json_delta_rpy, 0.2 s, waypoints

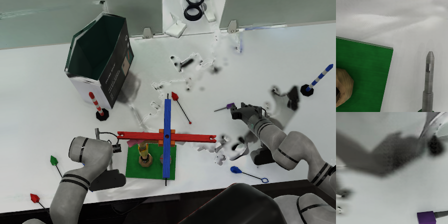R 308 -364 60, 64 -23 -73, 38 92 4, 28. L 433 67 38, 23 -11 -97, 44 90 0, 20. Camera 124 49 1017, 30 -20 -93, -57 -82 0

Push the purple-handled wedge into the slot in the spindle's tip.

{"right": {"position": {"x": 3.6, "y": -5.6, "z": 0.6}, "rotation": {"roll": 6.0, "pitch": 3.7, "yaw": -11.2}, "grip": 0.42}, "left": {"position": {"x": 3.9, "y": 5.5, "z": 36.7}, "rotation": {"roll": 0.0, "pitch": -1.0, "yaw": 0.5}, "grip": 0.00}}
